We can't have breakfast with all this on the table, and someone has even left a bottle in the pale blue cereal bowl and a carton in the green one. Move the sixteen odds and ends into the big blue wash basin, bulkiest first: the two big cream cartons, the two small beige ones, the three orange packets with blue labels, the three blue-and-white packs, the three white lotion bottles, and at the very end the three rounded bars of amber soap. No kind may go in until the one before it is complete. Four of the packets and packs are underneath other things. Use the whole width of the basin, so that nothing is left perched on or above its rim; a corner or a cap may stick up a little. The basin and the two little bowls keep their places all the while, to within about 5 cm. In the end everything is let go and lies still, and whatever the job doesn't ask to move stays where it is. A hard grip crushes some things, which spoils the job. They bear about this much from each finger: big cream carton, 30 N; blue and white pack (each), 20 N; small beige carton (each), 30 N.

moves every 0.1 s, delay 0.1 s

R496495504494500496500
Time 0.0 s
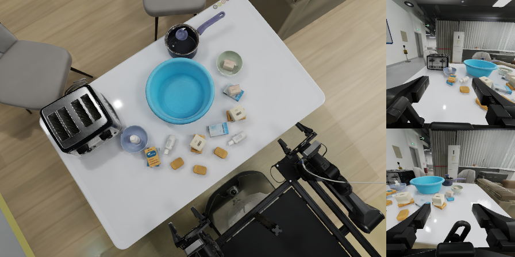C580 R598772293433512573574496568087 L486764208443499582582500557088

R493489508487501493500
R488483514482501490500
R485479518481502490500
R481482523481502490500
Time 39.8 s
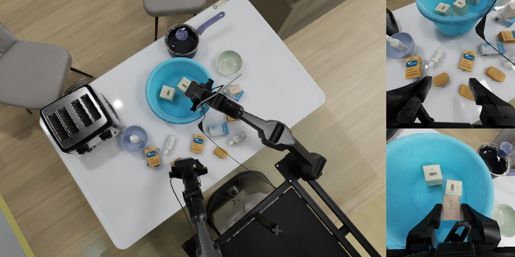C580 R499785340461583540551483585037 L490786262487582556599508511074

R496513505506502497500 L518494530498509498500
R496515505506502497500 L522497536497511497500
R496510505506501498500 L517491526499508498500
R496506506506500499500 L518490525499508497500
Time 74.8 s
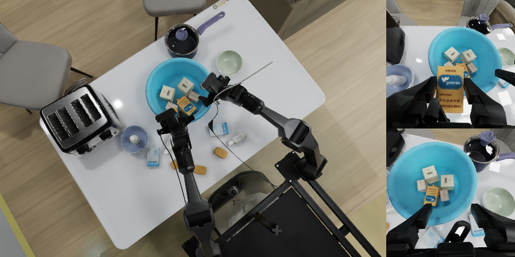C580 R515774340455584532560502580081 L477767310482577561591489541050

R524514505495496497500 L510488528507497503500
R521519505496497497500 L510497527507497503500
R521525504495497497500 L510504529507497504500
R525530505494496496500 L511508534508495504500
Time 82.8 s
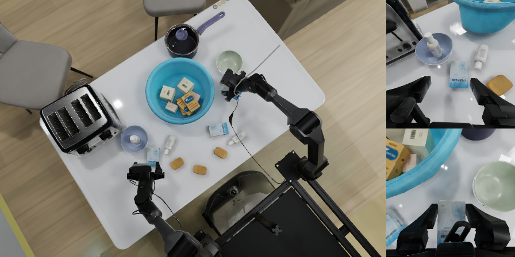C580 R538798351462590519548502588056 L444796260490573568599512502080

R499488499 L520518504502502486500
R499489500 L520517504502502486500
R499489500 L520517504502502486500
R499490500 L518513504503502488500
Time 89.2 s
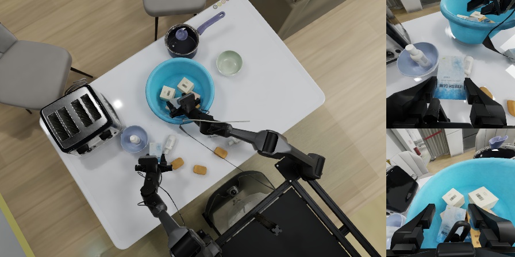C580 R477789332438550561578528556068 L454793269498571570600503500050

L497502500
L499502500
L501503499
L501503499
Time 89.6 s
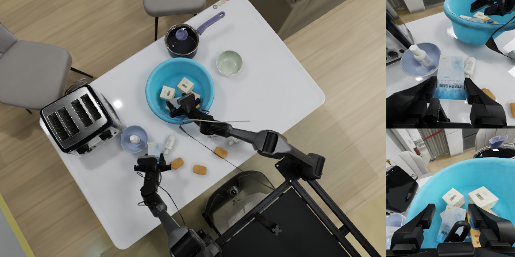C580 R477789332438550561578528556068 L453793269495571571600504503050

L501502499
hold
hold
R506492497
R511484493
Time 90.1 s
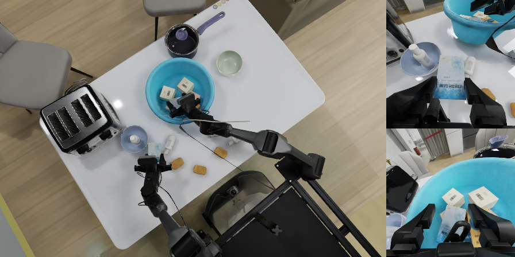C580 R478789332438550561578528556068 L453793269495571570600504503050

R519478489500497498514 L501489509501499501500
R523476485501493496514 L503477518503498503500
R521480485502492495507 L502471522504497503500
R519488485501489494500 L502467527505496504500
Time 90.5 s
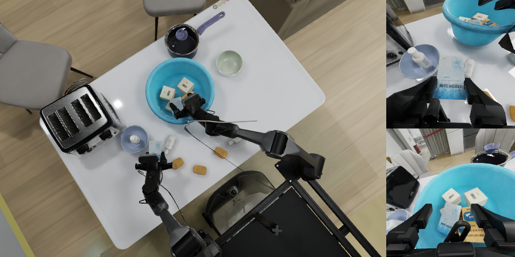C580 R484781329438551559577526558081 L455791272495570571600504503050

R519495485501488492500 L501465530505494504500
R520499486501487491500 L501464532505493504500
R520501487501488491500 L500464534506493504500
R520502487501488491500 L499465536507492504500
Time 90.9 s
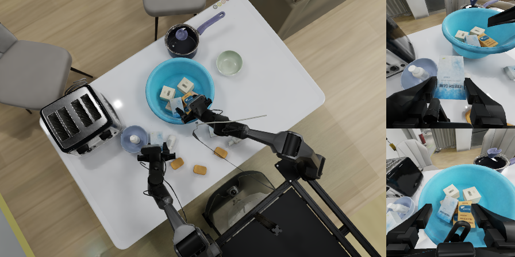C580 R491777324436556552571518568081 L458783282491567574600506507050

R519503486500487492500 L498467537507492505500
R512505490500491495500 L495476526505493505500
R512505491500491495500 L495478527505493505500
R514506489500490495500 L495476532507492506500
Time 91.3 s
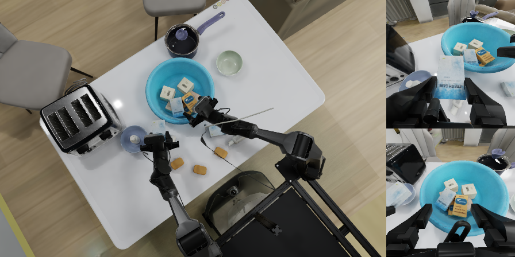C580 R497775321436562545563510577081 L461776292488564575599506511050

R517507487500488493500 L496471540509491507500
R519509487500487492500 L497470544510491507500
R520511487499487492500 L497469545511492508500
R520513488499488492500 L496469542512492508500
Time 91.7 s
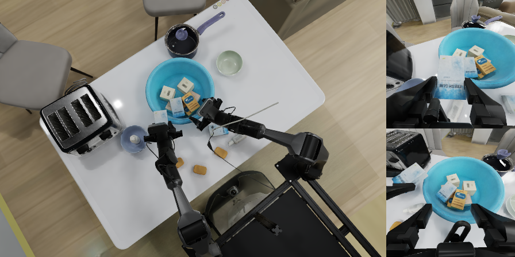C580 R504774317435567537553504585081 L463774303483563575598507517050

R519517488498488492500 L496469544514493509500
R519520487498487491500 L497468547516493509500
R517522489498489492500 L498467545516494509500
R517525489497489492500 L500469546517495509500
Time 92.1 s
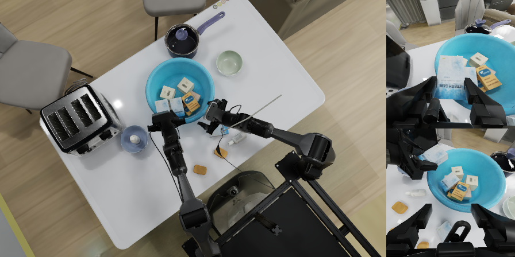C580 R511775313437573528539498592081 L465776315475561575596509525050

R516528489497489492500 L502472547518496510500
R515528490496489493500 L503473545518497510500
R516532489496488492500 L504477545518498510500
R517535489495487491500 L505478546518498510500
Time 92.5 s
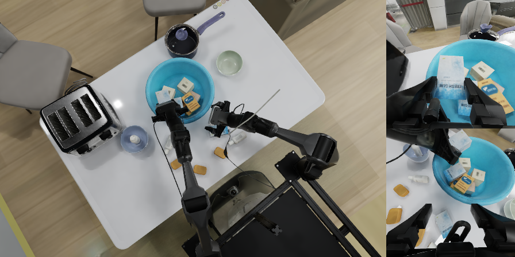C580 R517779310441578519524495597081 L466780328466555576594510534050

R514532491495490492500 L505473538517500509500
R514536490495489492500 L504476532515501509500
R515540489494488490500 L503478529513502509500
R512535491494491492500 L501471521512502508500
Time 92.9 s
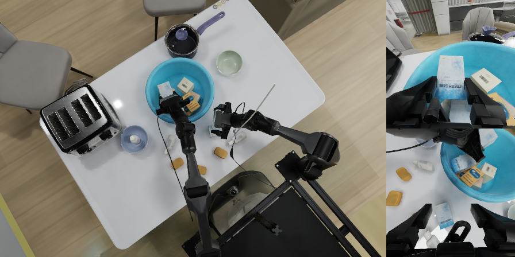C580 R522784308445583510507493599081 L467787338461548579591511539050

R512536490493491492500 L501471516510503508500
R512539490492492492500 L499471513509503507500
R512541489492492491500 L498473513509503507500
R509537491492495492500 L499468510509503507500
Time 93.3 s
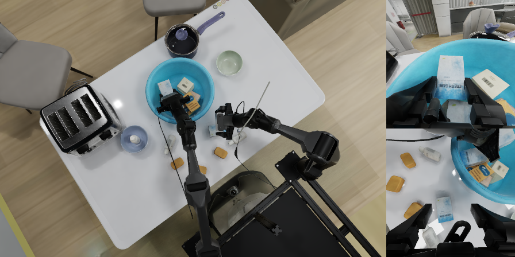C580 R525788306449586503492492599081 L467793342460546579591511540050

R508535491492496493500 L500465509509504508500
R508534491491497493500 L499467508508503507500
R509533490491498493500 L498468508508503507500
R509533490491498493500 L498470508508503507500
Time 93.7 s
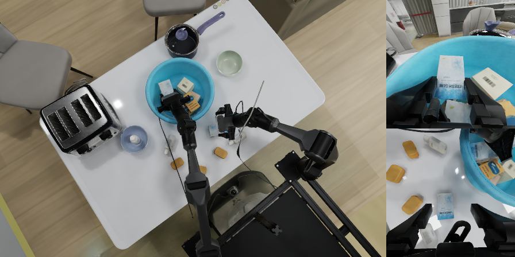C580 R527792306453588499484492598081 L467794343460546579591511540050

R509532490491498493500 L498472507507503507500
R508532490491498493500 L498474507506503506500
R509532489490499493500 L498476507506503506500
R507529489491500494500 L497476506505503507500
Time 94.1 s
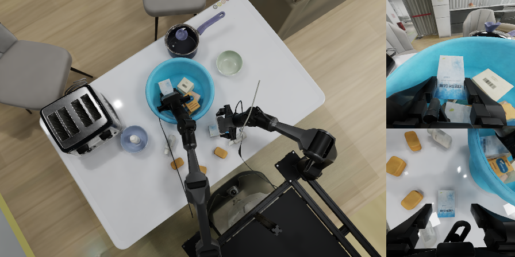C580 R529795305456590497477492597081 L467794343460545580591511540050

R506526490491502495500 L498476505505503506518
R505525490491503496500 L498476505505503507518
R505524490490503496500 L497474505506503507511
R505524491491503496500 L497470505507503506500
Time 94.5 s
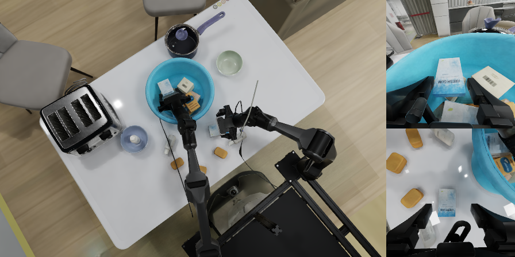C580 R529796305457590496475493597081 L468796344460546579591512539067

R504523491491504496500 L497469505507503506500
R504520492492503496500 L498471505507503506500
R503512495495502498500 L497473504506502504500
R502505497497501499500 L498476503505501503500
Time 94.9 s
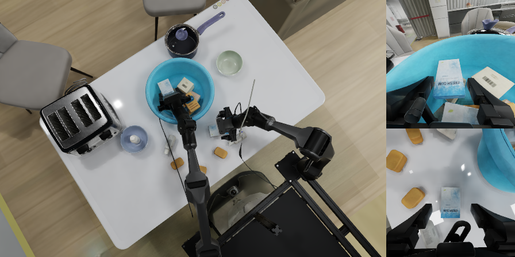C580 R530801303459591491477499597081 L467795344460544581592514538067

R501501499 L500481502504501502500
L501487502503501501500
L502493501
hold
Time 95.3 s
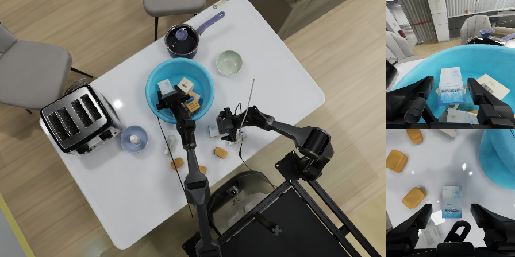C580 R530802303460591490478501598081 L467789345460539583592515537067

L500504500
L500503500
L500503500
L500504500
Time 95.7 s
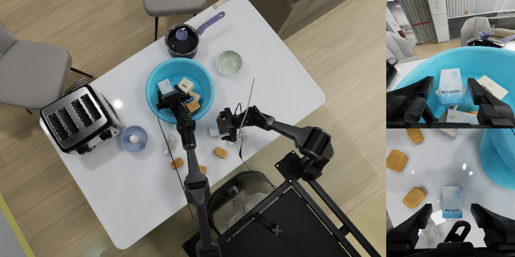C580 R531802302460591490478501598081 L467788345460539583592514537067

L500504500
L500504499
L500504499
L500504499
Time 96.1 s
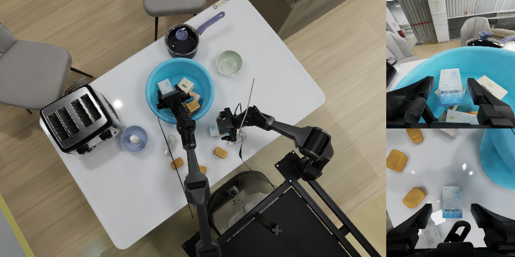C580 R530802302460591490478501598081 L467789345461539583592514537067

hold
hold
R497510501 L503492494
R494520502 L507484489
R493525502 L510474479497502500495
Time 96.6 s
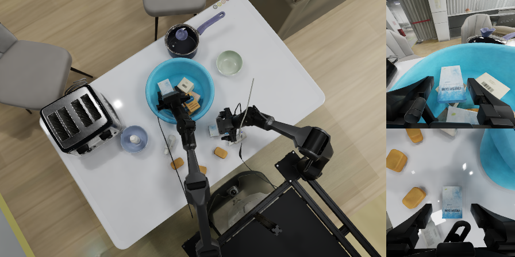C580 R530803303461591489478502598081 L467790343460541582591514538067

R492525501 L512465473495505500495
R494517500 L511470479496505500500
R496513498501500501495 L508478476493506499500
R497510498501500501495 L507487471489507498500
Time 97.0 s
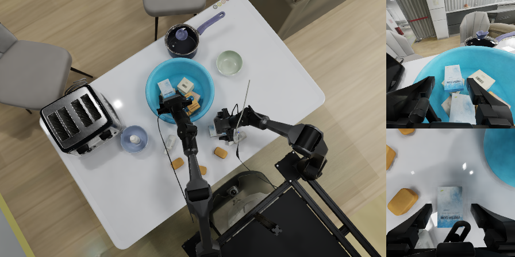C580 R528810304460591489479502598080 L470781336462545581593516534063

R498507497501500501494 L504492464484509497500
R499505497501499500494 L501492461483510496500
R499503496501499500494 L500494461483511496500
R499502496501499500494 L501497462483512496500
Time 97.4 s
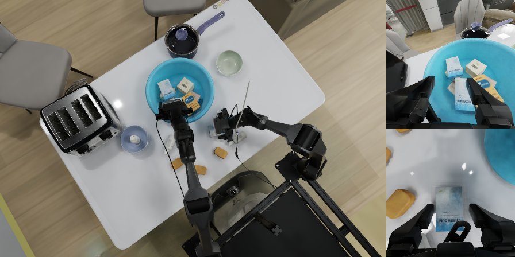C580 R528812304460591490480502598072 L471775324471559575596518522063

R499501497501499500494 L501501463483512495500
R500501497501499500494 L502504463483513495500
R500501498501499500494 L503511465484512494500
R500501499501500500494 L503516466484512494500
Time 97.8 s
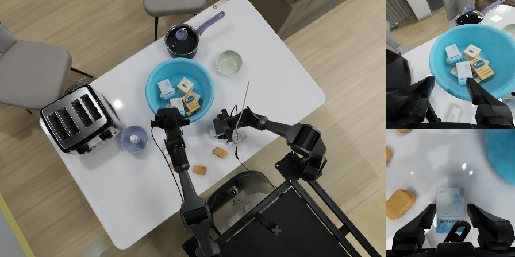C580 R528812303460591490480502598063 L470772312482573566598518506063

R500500499500500500494 L503524468485512494500
R501500500500500500494 L504530469484512494500
R501500500500500500494 L505534471485511494500
L506537473485511493500
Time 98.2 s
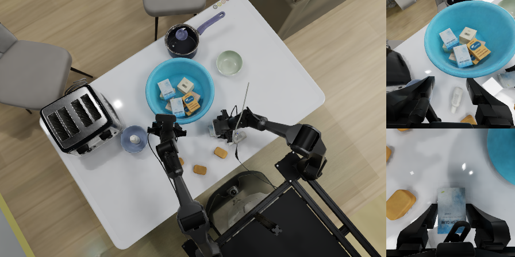C580 R528813303460591490480502598055 L468776301491583555598516491063

R500499500500500500494 L506538474485511493500
R501499500500500500495 L506539475485511493500
R499488502501500501494 L506540476485510492500
R497476504501500502495 L508543476485509492500
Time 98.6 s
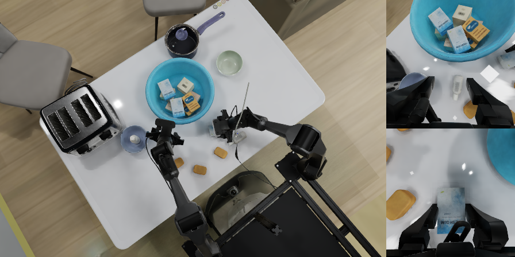C580 R528813303460591490480501598052 L467782293497589545596514478063

R495467506501500502495 L509542478486508491500
R494463507501500502507 L510539481487506491500
R495466507 L510535484489505492500
R497477506 L511529488491503492500
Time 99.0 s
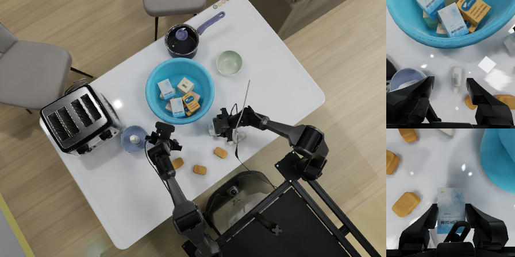C580 R526805304459591490478501598051 L466788288501593535595510469063

R499481506501501501500 L511526490492503492500
R499482507502502501500 L510525490492502492500
R499480508502502502500 L510524490492502492500
R498480508502502502500 L510523491493502492500
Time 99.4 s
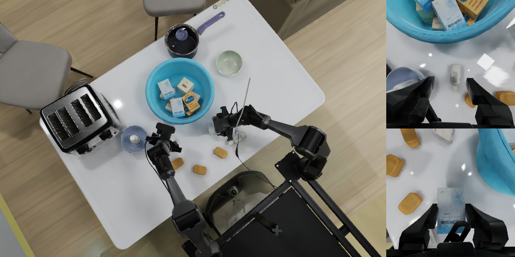C580 R526801304459591491479500598051 L466790286503595532594509466063

R498481507502502502500 L510522491493502493500
R498482507502502502500 L510522492493501493500
R498483507502502502500 L510522491493501492500
R498484507502502502500 L510522491493501492500
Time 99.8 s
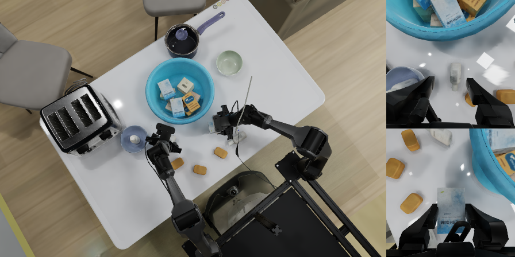C580 R526798305459591492480499598051 L466791285503595531593508465063

R498486506501502502500 L511521492494501492500
R498489505 L511520493494501493500
R498490505 L511520493494501493500
R498491506 L511520493494500492500
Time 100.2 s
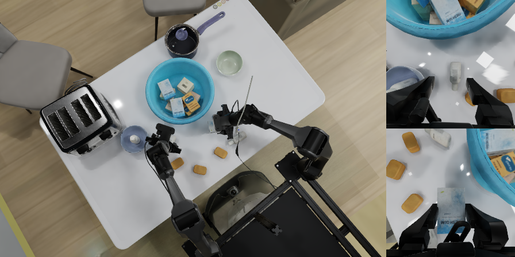C580 R526796305459591493480499598051 L466792285503595530593508465063

R498491505 L511520493494500492500
R498491505 L510516494495500493500
R498492504 L508510496497500495500
R499495503 L505504498
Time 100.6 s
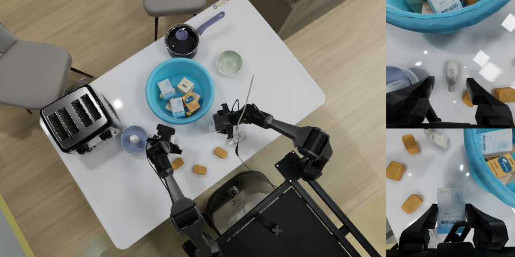C580 R526795306458590494481498598051 L468796284508596526593502464063

R500498502 L502502499
hold
hold
hold
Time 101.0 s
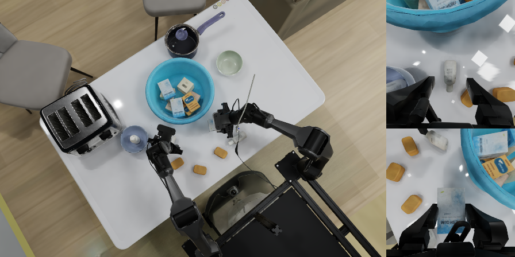C580 R526794307457590494482498598051 L469797283510596525593500464063

hold
R499485503502502503500 L500510501
R498470506504504505500 L499520503500499500500
R498465507504505506500 L498523504
R494463512504506506500 L498524506
R491464516504507506500 L499523507
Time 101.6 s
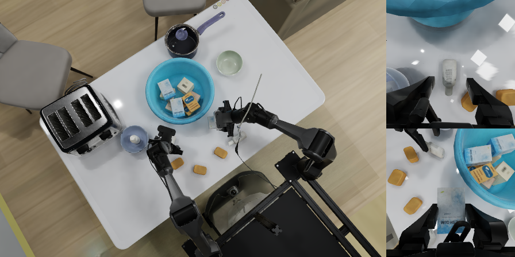C580 R525786309453588499485493599051 L469802283511597524594498465063

R490464519505508507500 L500522508
R485468525505510507500 L500517507502500502495
R480473529505510507500 L500511506502500502495
R477477532505511507500 L501507506502500501494
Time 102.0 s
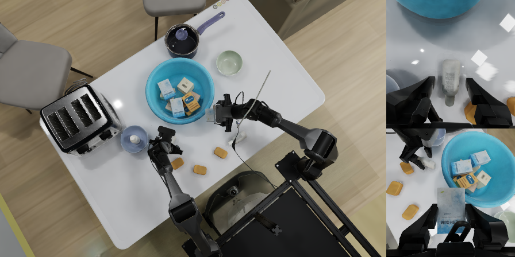C580 R521774315447584508494487599051 L468810283510597524594498466060

R474486535504511506500 L501504506502500501494
R473491537504511506500 L501502505502500501494
R472491538504510506500 L501501505501500501494
R472493539505510507500 L501500505501501501494
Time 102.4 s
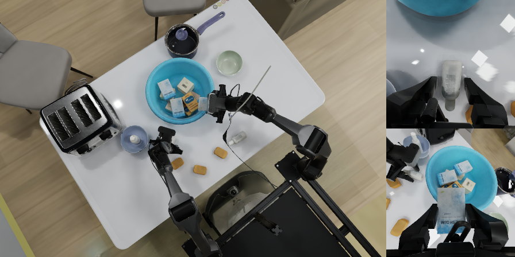C580 R513769325443581517506484598051 L468811284510596524594498466051

R471495540506511507500 L501499504501501501494
R471496540506511508500 L501497505502501502494
R472501540507511508500 L501496505502501502494
R474505539507510508500 L501496505502500501494
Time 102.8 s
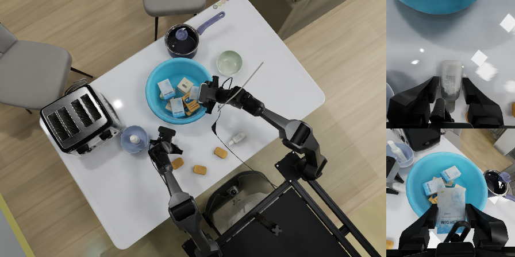C580 R504771336442577526518481597051 L468812284510597524594498466043

R475506539508510509500 L500497503501500501494
R475507539509509510500 L498497502501500501494
R476507539509509510500 L499497502501500501494
R481500531508507509500 L499498501501500501494
